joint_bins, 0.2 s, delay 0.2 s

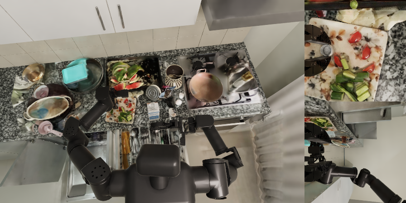R joints -11 -34 22 -95 64 -69 -8, 303 20 184, 0 100 0, 0 0 100, 44. L joints -61 43 -74 -80 -11 39 -74, 516 293 33, 0 -3 -100, -100 -8 1, 30. Camera 33 12 1262, 38 0 -93, -3 -100 -2

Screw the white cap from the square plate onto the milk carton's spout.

127 125 132 127 127 131 126 107 135 143 143 108 148 124 129 0
